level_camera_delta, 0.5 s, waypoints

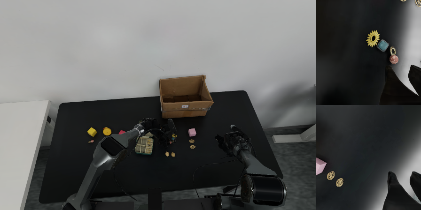R 348 911 337, 20 97 16, 65 -1 -76, 26. L 60 1012 427, 40 92 0, 27 -11 -96, 27. Camera 1050, 1 83 55, 100 -1 0

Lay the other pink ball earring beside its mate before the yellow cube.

R500500500500500500499 L518523502499509500501
